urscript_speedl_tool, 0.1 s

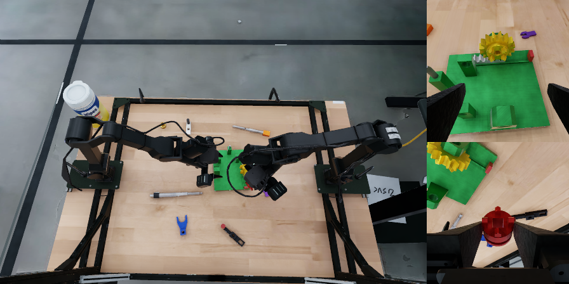R 138 859 225, -32 92 -23, 60 1 -80, 38. L 23 912 304, 76 65 -3, -4 0 -100, 78. Camera 1021, 0 91 41, 100 0 0

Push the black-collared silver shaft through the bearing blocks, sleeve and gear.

speedl(in_tool([0.020, -0.200, 0.082, 0.51, -0.22, 1.12]), a=5) # right
rq_move(173) # right
speedl(in_tool([0.000, 0.000, 0.000, 0.00, 0.00, 0.00]), a=5) # left
rq_move(1) # left
